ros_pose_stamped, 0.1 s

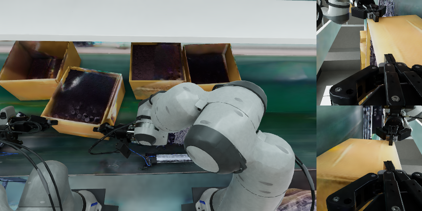R 319 251 141, 17 97 -17, 6 16 99, 0. L 350 444 151, 12 -99 -10, -2 10 -99, 0. Camera -8 -11 942, 50 -4 -87, -2 -100 3
right_pose: {position: {x: 0.3193, y: 0.2506, z: 0.1405}, orientation: {x: 0.075, y: 0.761, z: 0.643, w: 0.046}}
right_gripper: {position: 0.0000}
left_pose: {position: {x: 0.3504, y: 0.4444, z: 0.1506}, orientation: {x: -0.047, y: 0.740, z: -0.669, w: 0.039}}
left_gripper: {position: 0.0003}

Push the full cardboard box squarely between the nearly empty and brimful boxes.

right_pose: {position: {x: 0.3497, y: 0.2405, z: 0.1477}, orientation: {x: 0.093, y: 0.755, z: 0.645, w: 0.067}}
right_gripper: {position: 0.0003}
left_pose: {position: {x: 0.3743, y: 0.4393, z: 0.1515}, orientation: {x: -0.057, y: 0.740, z: -0.669, w: 0.047}}
left_gripper: {position: 0.0000}
